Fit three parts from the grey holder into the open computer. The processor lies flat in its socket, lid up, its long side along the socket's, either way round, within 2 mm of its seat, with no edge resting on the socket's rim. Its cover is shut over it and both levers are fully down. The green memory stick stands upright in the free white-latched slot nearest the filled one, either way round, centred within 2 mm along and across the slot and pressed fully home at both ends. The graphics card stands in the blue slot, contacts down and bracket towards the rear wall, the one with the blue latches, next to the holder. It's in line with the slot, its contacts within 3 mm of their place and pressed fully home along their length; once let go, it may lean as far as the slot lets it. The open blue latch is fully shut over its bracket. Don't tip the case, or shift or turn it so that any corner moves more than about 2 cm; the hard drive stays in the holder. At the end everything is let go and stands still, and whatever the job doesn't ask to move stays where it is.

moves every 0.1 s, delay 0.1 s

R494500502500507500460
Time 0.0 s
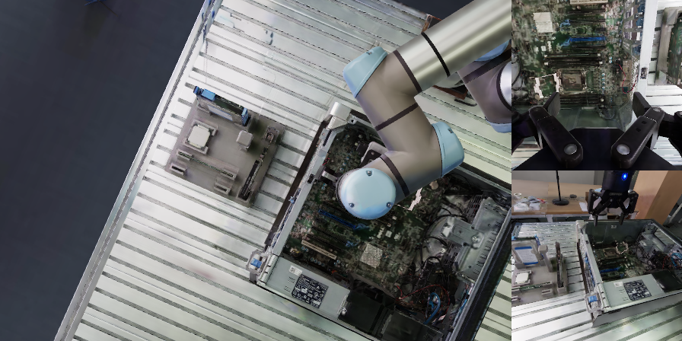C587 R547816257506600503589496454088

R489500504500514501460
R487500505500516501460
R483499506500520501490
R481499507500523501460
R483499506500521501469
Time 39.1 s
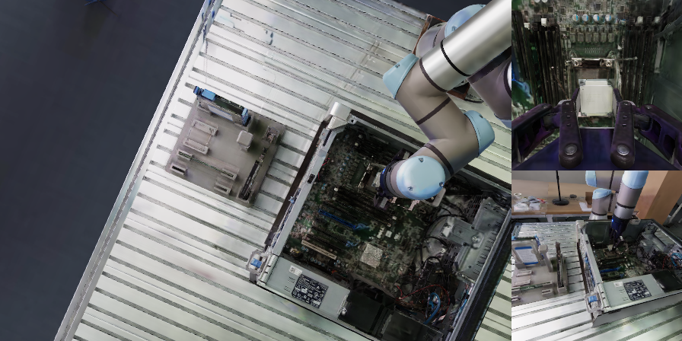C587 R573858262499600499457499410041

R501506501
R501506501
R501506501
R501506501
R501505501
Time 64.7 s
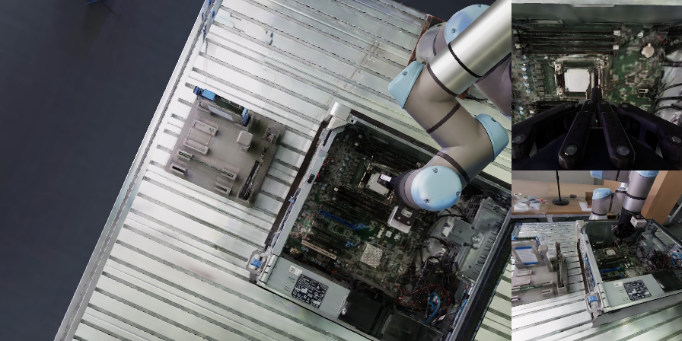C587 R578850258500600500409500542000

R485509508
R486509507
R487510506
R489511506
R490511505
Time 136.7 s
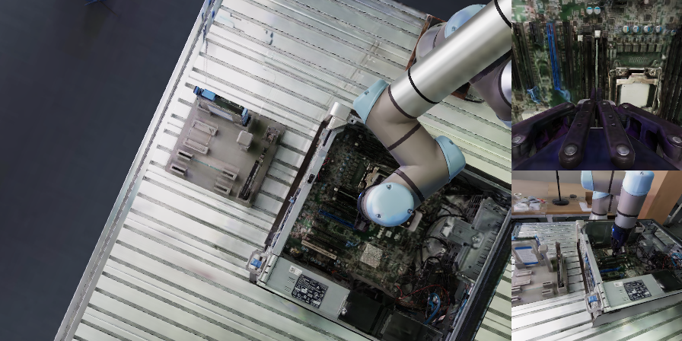C587 R563858249504600498457500410001

hold
hold
R499500500
R499501501
hold
hold
hold
hold
hold
R500501500
R500501499
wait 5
R500500500
R500501501
hold
hold
hold
hold
R500501500
R500502499
hold
hold
hold
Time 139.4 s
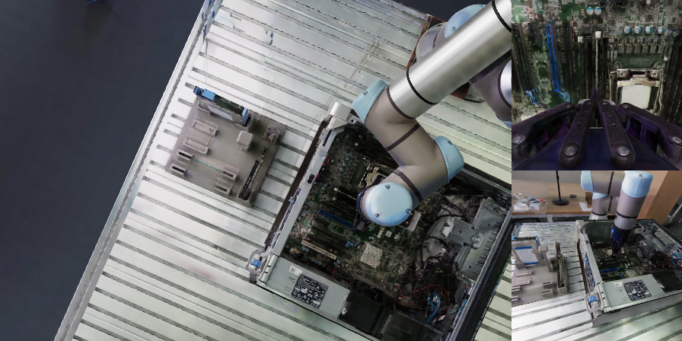C587 R563859249504600498457500410001

hold
hold
hold
R500500500
R501500501
R501501502
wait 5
R500500499
R499500498
R499500498
R499500498
R499500498
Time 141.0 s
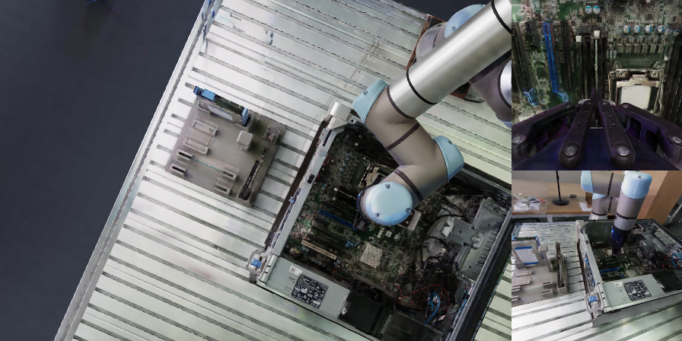C587 R563860249504600498457500410001

R499499498
R499499498
R499499498
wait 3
R500500500
R501501501
R502501502
R502501502
R502501502
R502501502
R501501502
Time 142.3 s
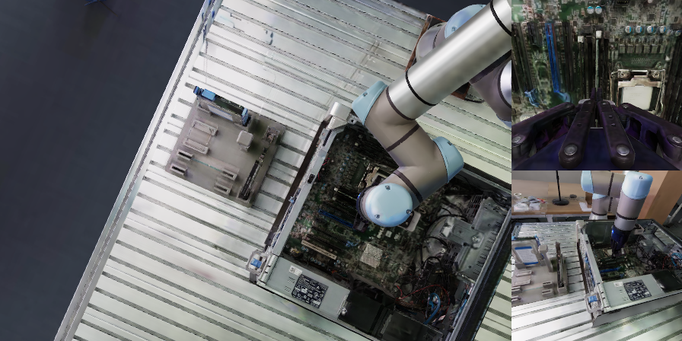C587 R563860249504600498457500410001

R501501502
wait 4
R500501500
R500501498
R500501498
R500501498
R500501498
R499500498
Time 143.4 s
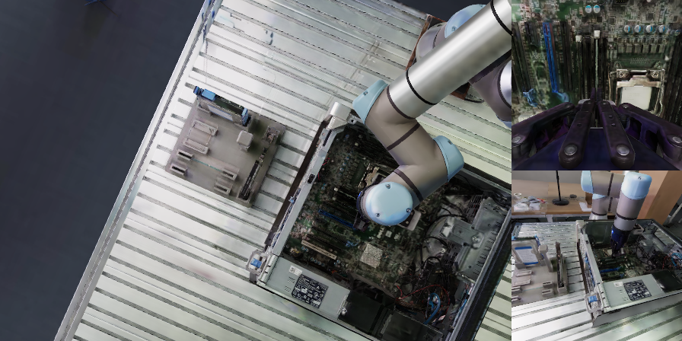C587 R563860249504600498457500410001

R499500498
hold
hold
hold
hold
R500500500
R501500501
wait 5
R500501501
R500502500
hold
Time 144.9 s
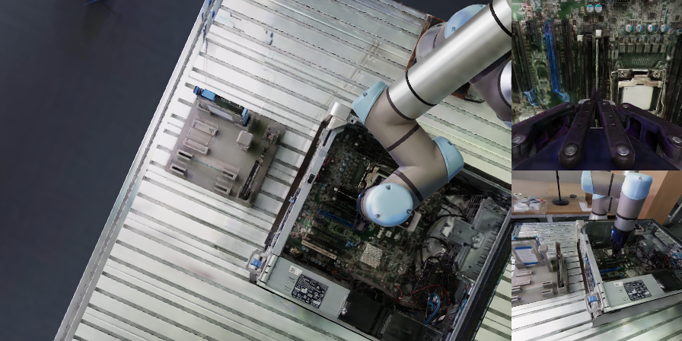C587 R563860249504600498457500410001

hold
hold
hold
hold
R500501501
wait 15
R500501500
hold
hold
hold
hold
R500502501
R501502501
R501502501
R501502501
R501502501
R501502501
R501502501
hold
R501502501
R501502501
hold
hold
R501502501
hold
hold
R501502501
R501502502
R501502502
R501502502
R501502502
R501502502
R501502502
R501502501
R501502501
R501502502
R501502502
R501502502
R501502502
R501502502
R501502501
R501502501
hold
hold
hold
hold
hold
hold
hold
hold
hold
hold
hold
hold
hold
hold
R501500501
R501499501
hold
hold
hold
hold
R500500501
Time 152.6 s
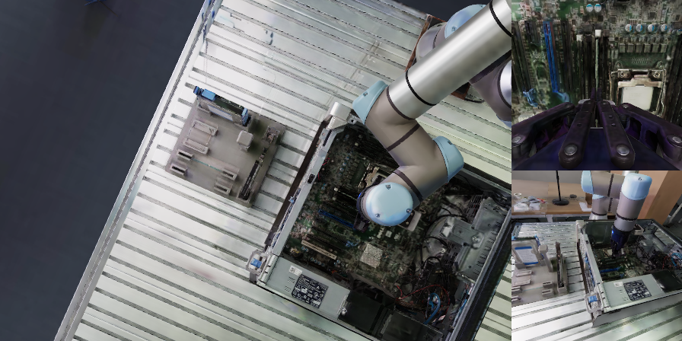C587 R563861249504600498457499410001

R500501501
hold
hold
hold
hold
hold
R500502501
R500502501
R501502501
R501502501
R501502501
R501502501
R501502501
R501502501
R501502501
R501502501
R501502501
R501502501
R501502501
R501502501
R501500501
R501499501
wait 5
R500500500501500500514
R500500500501500500506
R500500500501500500506
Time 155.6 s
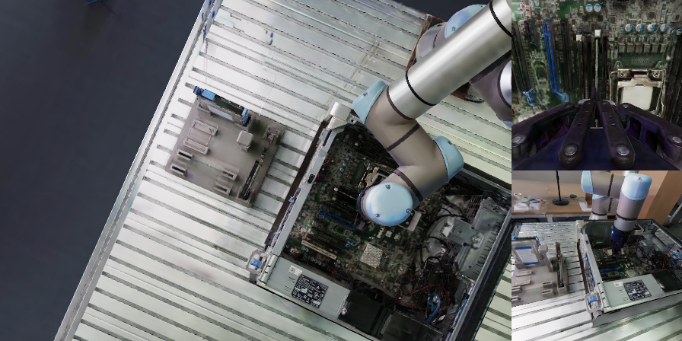C587 R563860249504600498457500410001

R500500500500500500506
hold
hold
hold
hold
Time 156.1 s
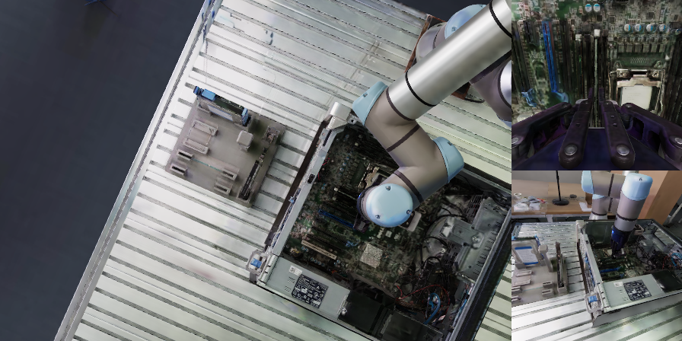C587 R563860249504600498457500410007

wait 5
R500497500
R500494500
R500491500
R500489500
R499487500
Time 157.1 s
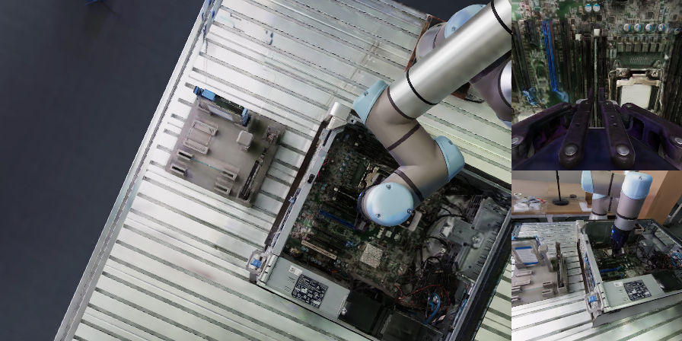C587 R563859249504600498457500410007

R499487500
R499490499
R499493499
R499495499
R499497499
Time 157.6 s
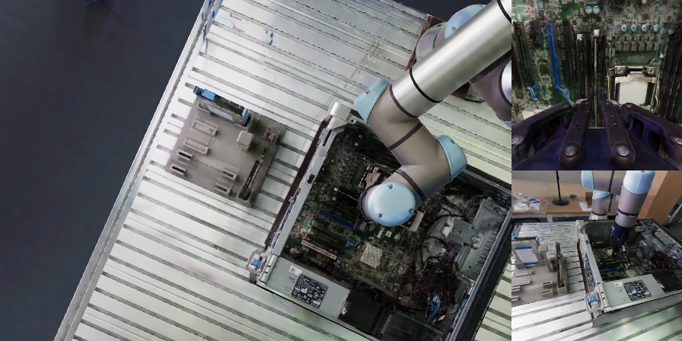C587 R563856249504600498457500410007

R499498499
hold
hold
hold
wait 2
R499495501500501500525
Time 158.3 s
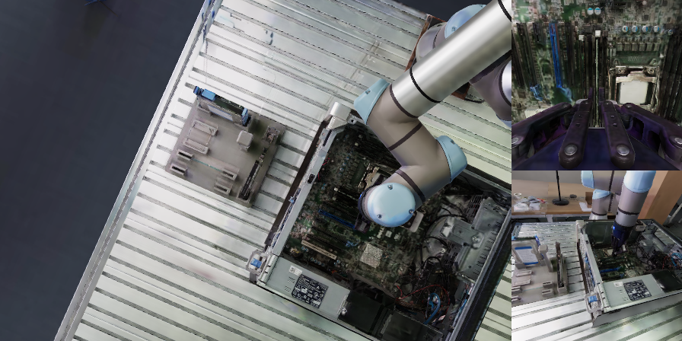C587 R563856249504600498457500410007

R498489502500502500525
R496483502501503500525
R495479502501503500525
R494477503501504500514
R494476503500504500500
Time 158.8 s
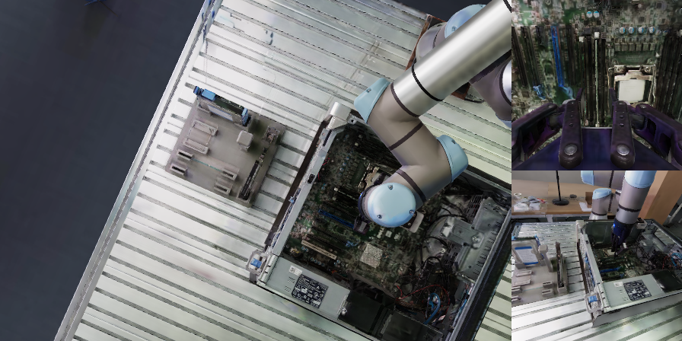C587 R562852249504600499455500411032

R494476503500504500500
R495481502500503500500
R494481503500505501500
R492481503500506501500
R490480504500508501500
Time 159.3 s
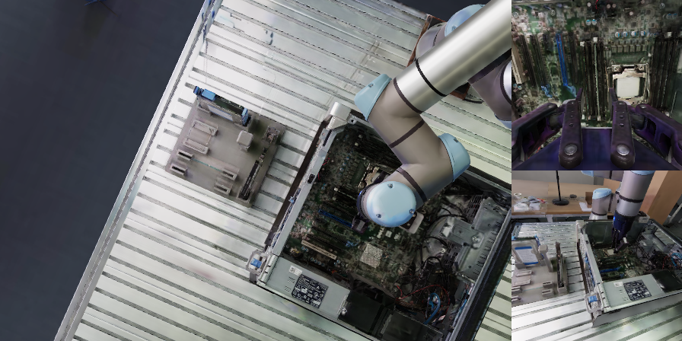C587 R561845250503600499451500413032

R489480505500508501500
R488479505501509501500
R488479506501509501500
R488479506501509501500
R491483505500507500500
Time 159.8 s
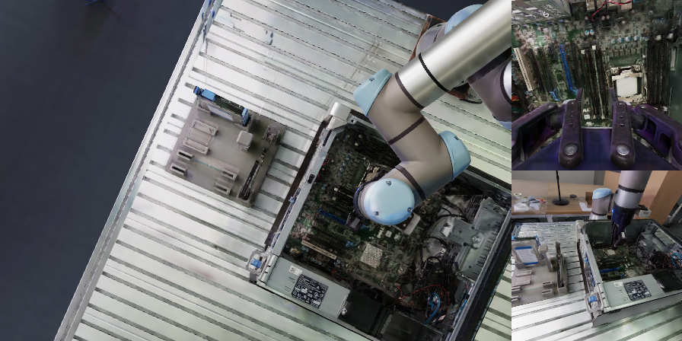C587 R557839251502600499444500417032

R490483504500507500500
R490483504500508500500
R489482505500508501500
R488481505500509501500
R487480506501509501500
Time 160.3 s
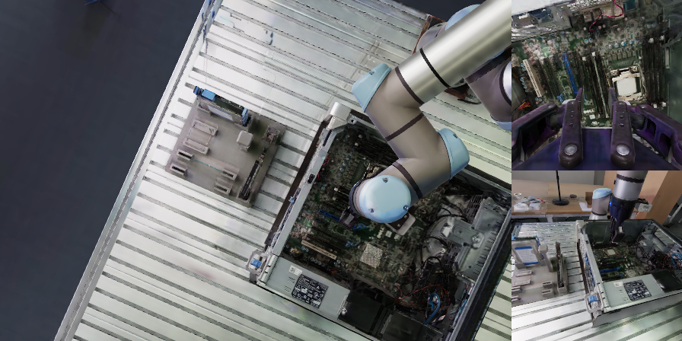C587 R554834253502600499437500422032

R487479506501510501500
R487480506501509501500
R486481506501510501500
R484482506500511501500
R483483506500511501500
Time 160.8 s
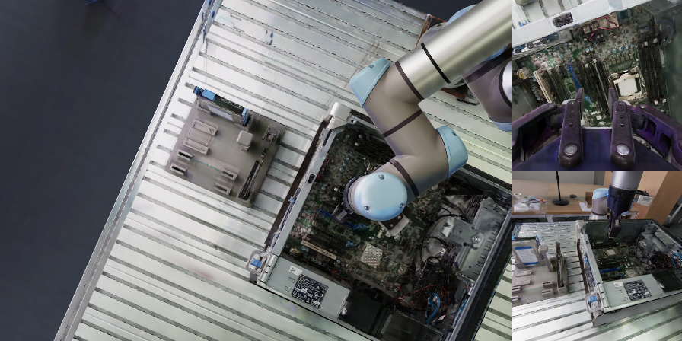C587 R550828254501600500430500429032

R482484506500512501500
R481484506501512500500
R484486506501510500500
R482489506501512500500
R481491506501514500500
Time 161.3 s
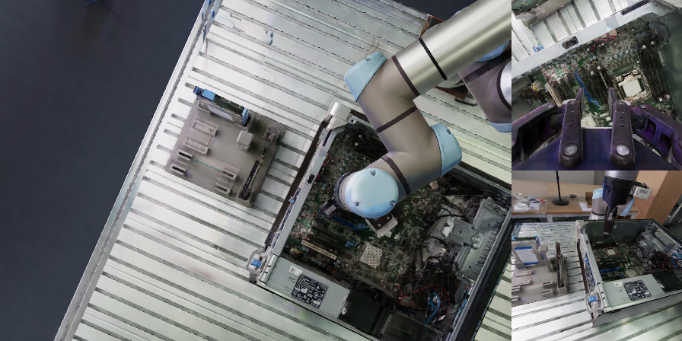C587 R545823256500600500422500437032

R479492506501516500500
R481494506501515500500
R480495506501515500500
R479497506501516500500
R478497506501516500500
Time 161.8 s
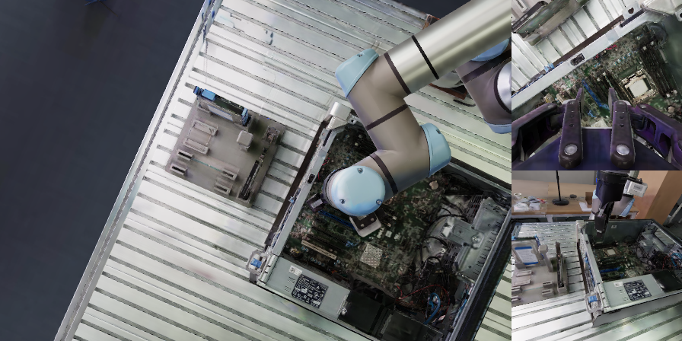C587 R539821257500600501413501450032

R478498506501516500500
R478499506501516500500
R477500506501516500500
R477500507501516500500
R477500507501516500500
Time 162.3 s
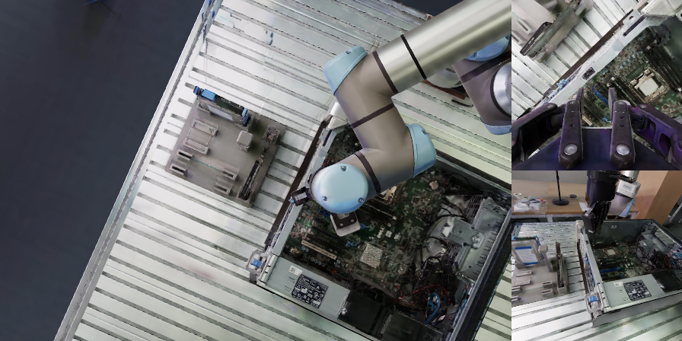C587 R533821259500600502406501465032

R476500507501516500500
R476501506501517500500
R476501506501517500500
R476501506501516500500
R476501506501516500500
